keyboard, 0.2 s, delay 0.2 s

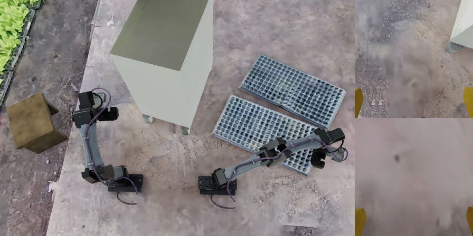R 600 1424 367, 34 92 -20, -44 -3 -90, 93. L -478 1149 544, 1 88 47, 100 0 -2, 93. Camera 1463, -10 91 40, 99 11 0

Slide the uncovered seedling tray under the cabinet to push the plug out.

R> a18 f1 w5 i2 e1 j3
